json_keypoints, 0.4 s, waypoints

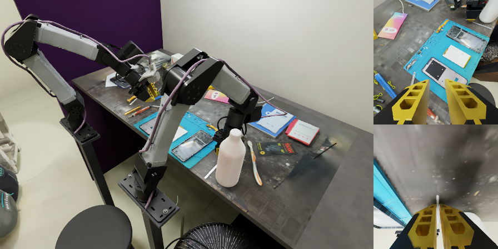R 287 -311 13, -27 -2 -96, 7 -100 0, 4. L 267 48 119, 39 -56 -73, -82 -57 0, 27. Camera -199 -588 621, 56 53 -64, 69 -72 1
{"right": {"points": [318.9, -308.4, 128.6, 286.0, -298.3, 13.0, 287.6, -322.8, 13.0]}, "left": {"points": [220.6, 115.5, 206.7, 248.2, 34.6, 119.2, 286.7, 61.7, 118.9]}}

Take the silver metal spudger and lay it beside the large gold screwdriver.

{"right": {"points": [320.5, -302.8, 186.9, 288.2, -292.4, 71.3, 288.6, -313.5, 71.2]}, "left": {"points": [220.5, 115.4, 206.8, 247.7, 34.4, 119.1, 287.1, 62.2, 118.9]}}
